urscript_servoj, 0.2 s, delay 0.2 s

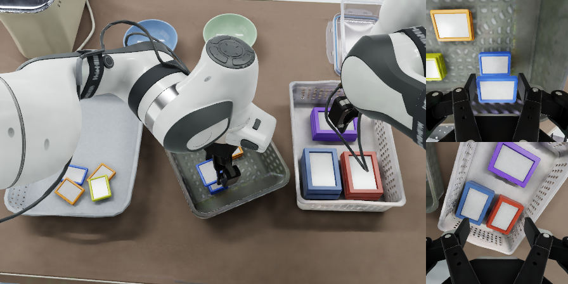R joints 0 -11 18 -129 5 118 -12, 453 -238 170, 0 -1 -100, 47 -88 0, 77. L joints -28 7 -22 -122 3 125 15, 380 27 72, -5 6 -100, -89 -45 2, 57. Camera 11 -2 858, 48 4 -88, 8 -100 -1
servoj([-0.0086, -0.1993, 0.3183, -2.2542, 0.0809, 2.0520, -0.2019]) # right
rq_move(31) # right
servoj([-0.4914, 0.1221, -0.3766, -2.1295, 0.0580, 2.1732, 0.2615]) # left
rq_move(88) # left

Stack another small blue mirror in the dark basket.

servoj([-0.5099, 0.2015, -0.3710, -2.1047, 0.1224, 2.2152, 0.1885]) # left
rq_move(133) # left
